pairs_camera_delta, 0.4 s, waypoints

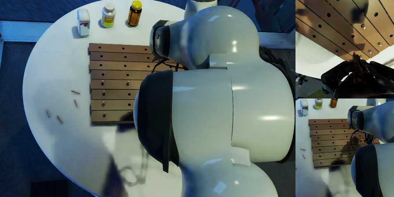R 150 -27 945, 4 67 74, 66 -57 49, 4. Camera 850, 21 -48 -85

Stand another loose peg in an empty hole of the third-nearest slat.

position x=-17 y=-17 z=+6 rotation rx=-10.8 ry=+8.9 rz=-11.1 grip=-4
